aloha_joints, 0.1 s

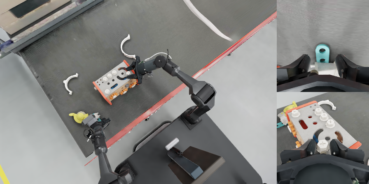R joints 5 101 -81 55 50 101, 442 -114 188, 47 66 -58, 82 -57 0, 29. L joints -8 91 -53 7 36 -16, 337 223 43, 34 0 -94, 2 100 0, 48. Camera 165 47 1021, 18 -15 -97, -64 -77 1
[-0.142, 1.594, -0.918, 0.120, 0.629, -0.288, 0.56, 0.094, 1.771, -1.414, 0.966, 0.870, 1.759, 0.33]

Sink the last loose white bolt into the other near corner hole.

[-0.142, 1.594, -0.918, 0.120, 0.629, -0.288, 0.58, 0.089, 1.770, -1.400, 0.975, 0.871, 1.744, 0.00]
